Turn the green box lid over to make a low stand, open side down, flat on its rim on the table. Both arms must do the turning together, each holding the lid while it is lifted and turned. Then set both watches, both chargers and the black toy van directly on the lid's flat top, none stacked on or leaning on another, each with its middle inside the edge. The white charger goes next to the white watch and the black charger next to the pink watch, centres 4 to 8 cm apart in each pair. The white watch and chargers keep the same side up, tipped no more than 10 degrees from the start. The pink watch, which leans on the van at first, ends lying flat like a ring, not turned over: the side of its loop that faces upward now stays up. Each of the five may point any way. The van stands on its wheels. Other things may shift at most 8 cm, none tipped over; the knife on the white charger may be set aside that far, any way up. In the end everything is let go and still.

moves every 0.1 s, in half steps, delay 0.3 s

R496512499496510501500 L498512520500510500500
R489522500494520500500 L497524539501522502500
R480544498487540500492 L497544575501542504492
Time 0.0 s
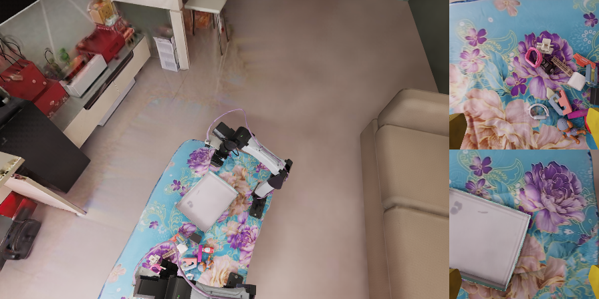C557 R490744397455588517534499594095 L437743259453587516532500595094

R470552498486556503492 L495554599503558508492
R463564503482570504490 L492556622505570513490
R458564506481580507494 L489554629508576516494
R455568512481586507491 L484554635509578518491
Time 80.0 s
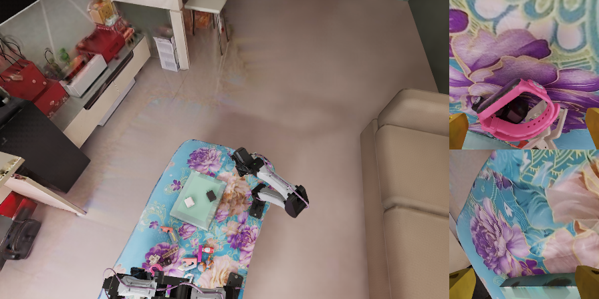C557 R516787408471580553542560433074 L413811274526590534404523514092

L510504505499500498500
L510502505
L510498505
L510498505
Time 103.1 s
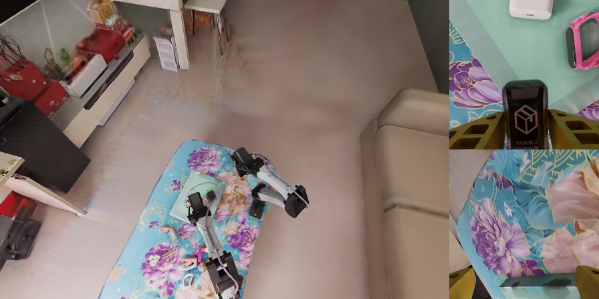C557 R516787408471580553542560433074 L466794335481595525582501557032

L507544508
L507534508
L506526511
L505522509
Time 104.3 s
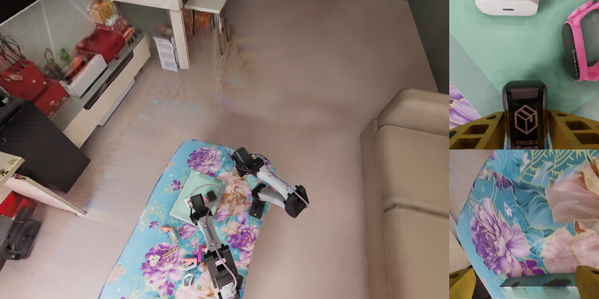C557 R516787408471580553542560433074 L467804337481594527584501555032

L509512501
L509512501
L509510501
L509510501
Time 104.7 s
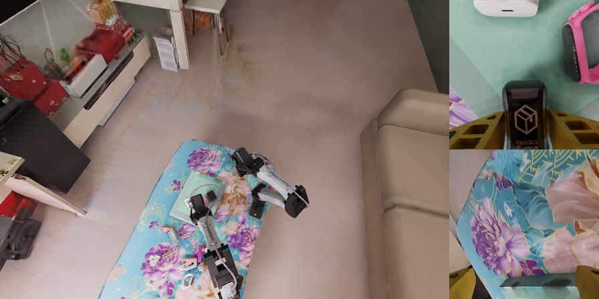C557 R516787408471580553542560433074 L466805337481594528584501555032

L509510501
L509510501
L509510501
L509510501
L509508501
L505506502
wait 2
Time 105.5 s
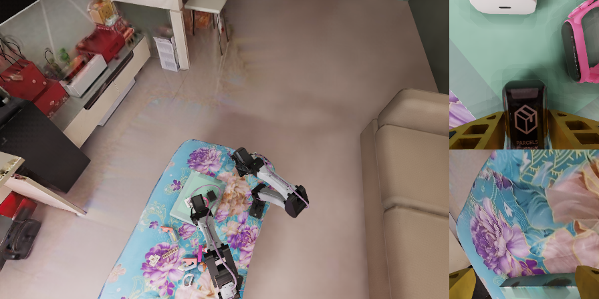C557 R516787408471580553542560433074 L467805337481594528584501554032

hold
hold
hold
L501500497500500500517
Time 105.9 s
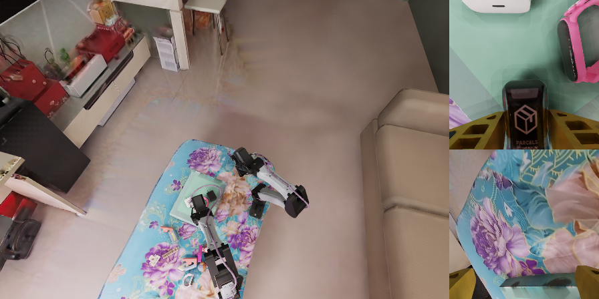C557 R516787408471580553542560433074 L468806338482594528584500554032

L501500497500500500517
L499500498500500500511
hold
hold
hold
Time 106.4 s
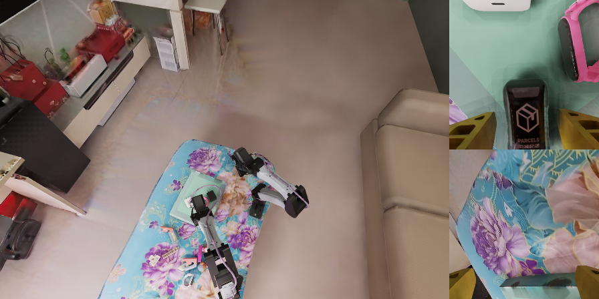C557 R516787408471580553542560433074 L468806337482594528584500554048

L502486495
L504474492
L512438481500506500500
L518402472500512500500
L513376440505526502500
L503364414508540504500
L491406372505544502506
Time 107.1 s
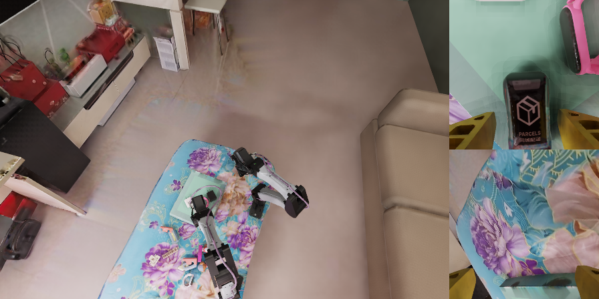C557 R516787408471580553542560433074 L469806335483595526585501552048

L479456338498544501506
L480502323490548497507
L482510330492552496500
L484502342499558498506
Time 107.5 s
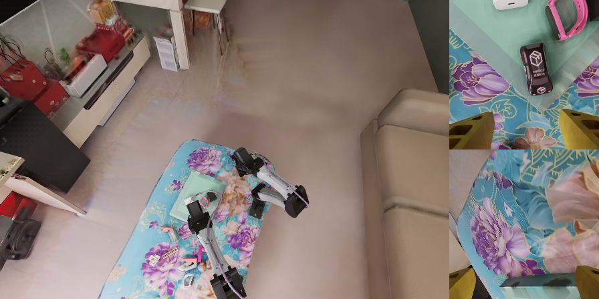C557 R516787408471580553542560433074 L467788323485593534592501539052

L486498348504562499500
L491498348504564499505
L494500351506566498500
L499506354506568498506
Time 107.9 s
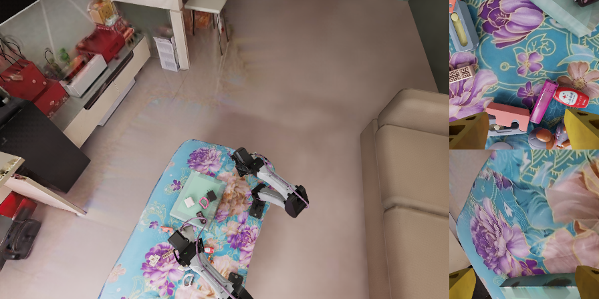C557 R516787408471580553542560433074 L459790294492595531597500524060

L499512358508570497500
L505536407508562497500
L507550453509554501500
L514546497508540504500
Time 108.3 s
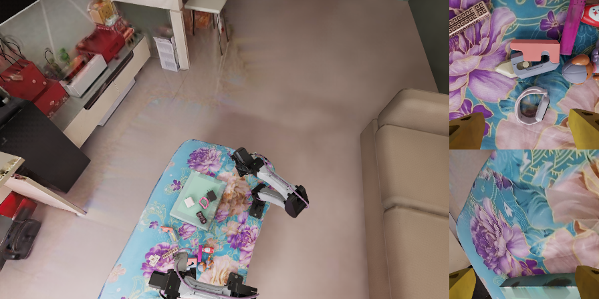C557 R516787408471580553542560433074 L452793263501595531600499501068

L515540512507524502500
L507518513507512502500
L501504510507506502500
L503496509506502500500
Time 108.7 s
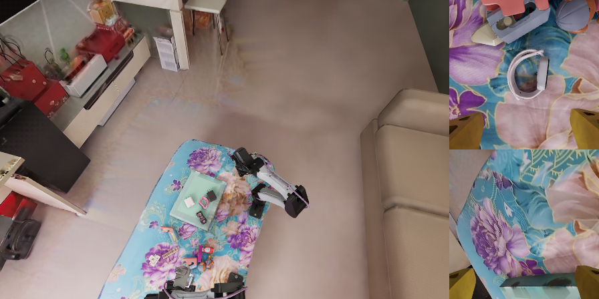C557 R516787408471580553542560433074 L453801257507594532598498482068

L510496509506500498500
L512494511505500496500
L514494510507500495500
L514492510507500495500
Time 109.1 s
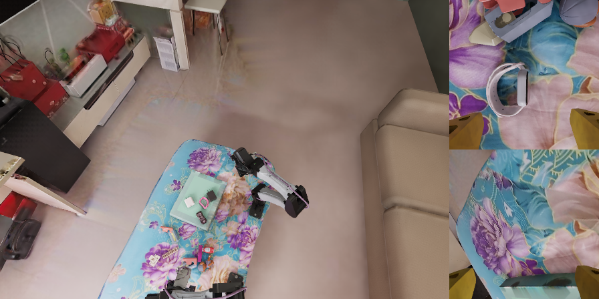C557 R516787408471580553542560433074 L451803257506595532598501479068

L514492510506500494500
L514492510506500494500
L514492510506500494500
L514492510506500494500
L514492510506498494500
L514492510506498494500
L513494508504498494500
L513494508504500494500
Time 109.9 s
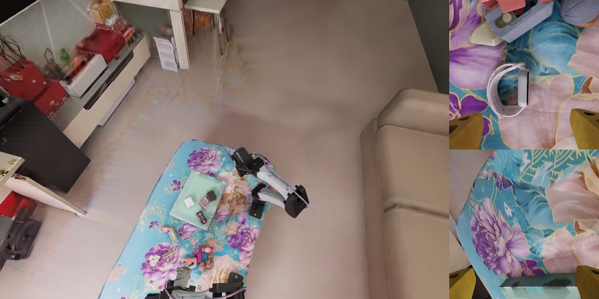C557 R516787408471580553542560433074 L451803257506595532598502478068

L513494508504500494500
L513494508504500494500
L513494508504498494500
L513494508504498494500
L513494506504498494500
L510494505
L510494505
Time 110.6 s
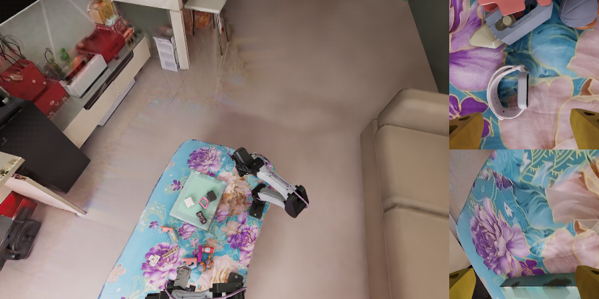C557 R516787408471580553542560433074 L452803257506594533598501478068

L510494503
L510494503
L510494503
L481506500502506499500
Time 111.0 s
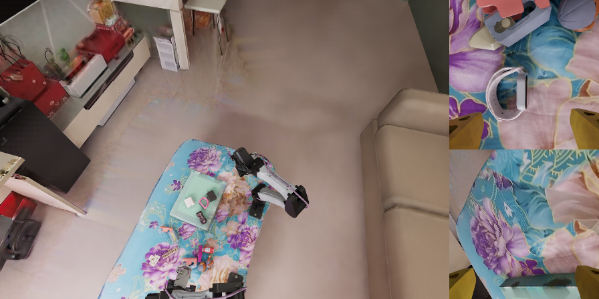C557 R516787408471580553542560433074 L452803258507594533598501478068

L456516496502512499500
L446520496501514502500
L449518499501510508500
L463514503500504513500
L479520507500502511500
L489528512500502506500
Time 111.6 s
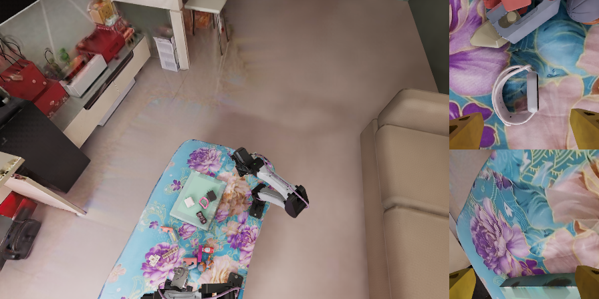C557 R516787408471580553542560433074 L448807258512593534596498474068

L500532513
L501532510
L501526508500498500500
L501522508
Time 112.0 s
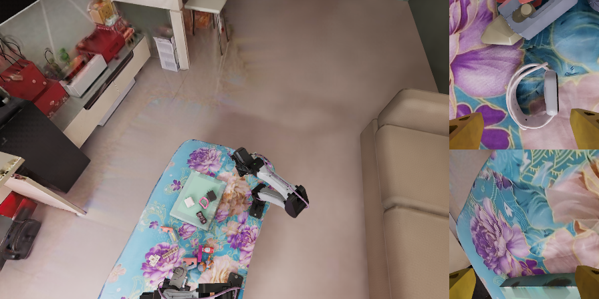C557 R516787408471580553542560433074 L446810259508594533596502471068

L500518506
L502518506501496497500
L505520507
L506516506
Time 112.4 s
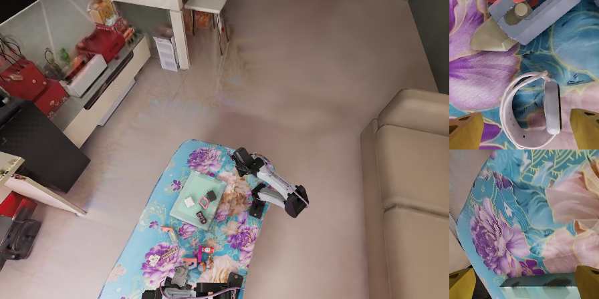C557 R516787408471580553542560433074 L446813260509594533595502470068

L505512507
L502508506501496497500
L501506504
L503506503
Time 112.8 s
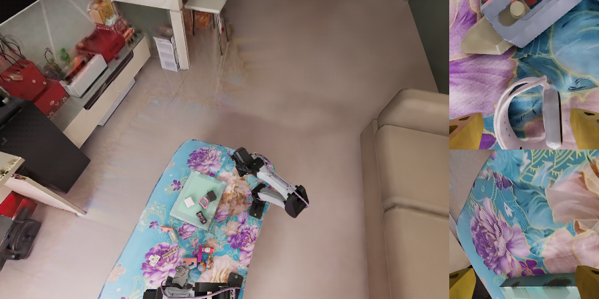C557 R516787408471580553542560433074 L447816260509594533595501470068

L503504503
L503504503
L503504503
L503504503
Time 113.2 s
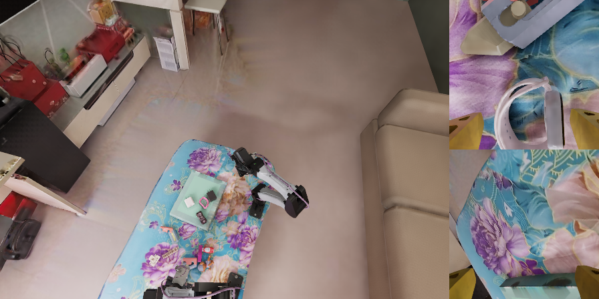C557 R516787408471580553542560433074 L447816261509594533595501470068

L503504503
L503504503
hold
hold
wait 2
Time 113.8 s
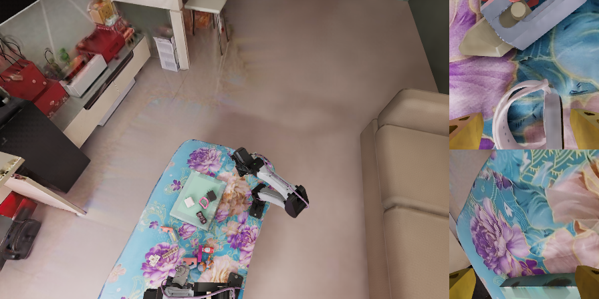C557 R516787408471580553542560433074 L447816261510594534596500471068

L500500500500500500495
L500500500500500500495
L500500500500500500491
L500500500500500500491
L500500500500500500491
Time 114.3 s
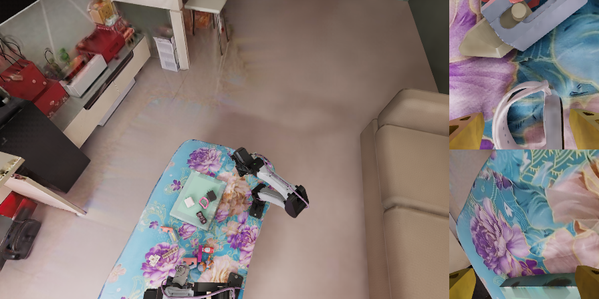C557 R516787408471580553542560433074 L447817261510594534596500472064

L500500500500500500491
L500500500500500500491
L500500500499500498491
L500500500500500500491
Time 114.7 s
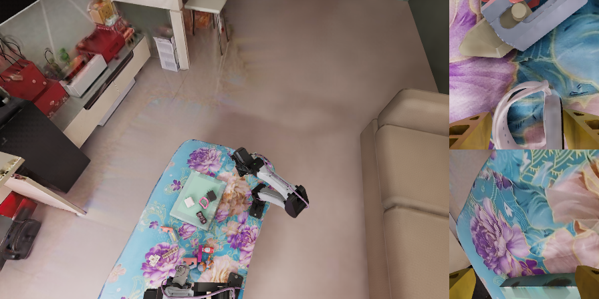C557 R516787408471580553542560433074 L447817261510594534596500472051

L500500500499502498491
L502500499499502498491
L502500499499502498495
L502500499499502498495
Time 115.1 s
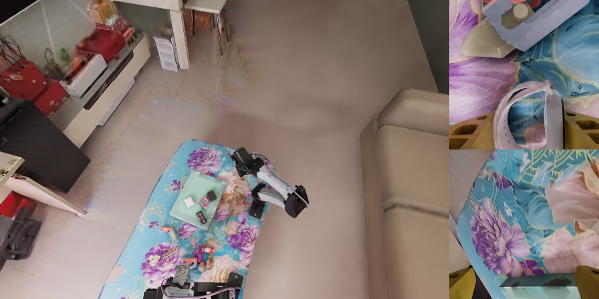C557 R516787408471580553542560433074 L447817261509594534596501472044

L500478500499502498495
L502456499499502498506
L499416503
L496382506499504503500
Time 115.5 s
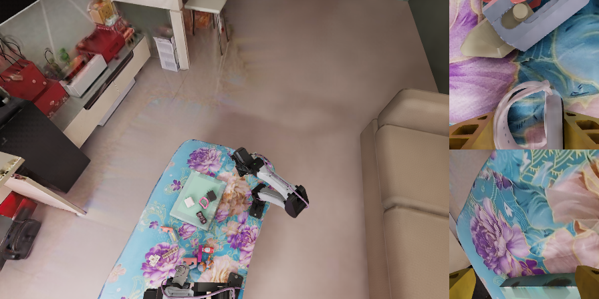C557 R516787408471580553542560433074 L447816261510594534596500472044

L494384532499504504500
L500404553
L508430569499502496500
L508454546
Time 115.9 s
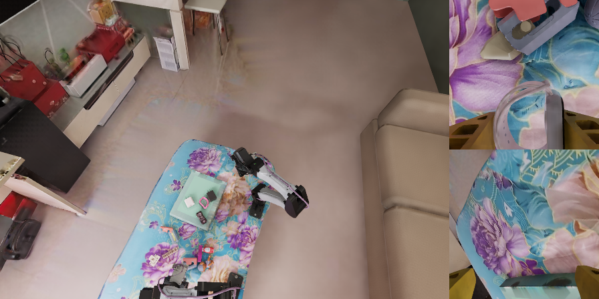C557 R516787408471580553542560433074 L445804263509594534595502470044

L498462549
L494468560499496498500
L485466577
L485472560
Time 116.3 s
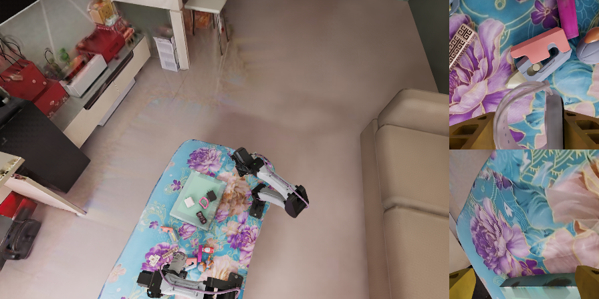C557 R516787408471580553542560433074 L446797272512594533594500466044

L485476558501494502500
L484476563501494502500
L477474578
L480476562
